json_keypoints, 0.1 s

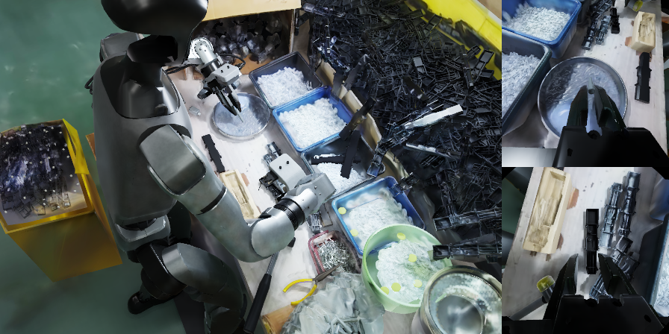R 231 -90 35, -13 48 -87, 97 23 -2, 29. L 231 190 38, 23 -76 -61, -96 -30 1, 9. Camera -65 -563 995, 23 51 -83, 91 -41 0
{"right": {"points": [246.3, -147.9, 139.5, 206.8, -95.8, 35.9, 254.5, -84.6, 35.0]}, "left": {"points": [203.7, 281.2, 111.1, 217.5, 185.7, 38.1, 245.3, 194.4, 37.9]}}

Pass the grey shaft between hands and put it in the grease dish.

{"right": {"points": [248.8, -151.1, 141.7, 209.2, -98.9, 38.1, 257.5, -88.0, 37.0]}, "left": {"points": [201.6, 283.2, 105.8, 219.0, 190.4, 31.0, 238.1, 196.5, 30.6]}}
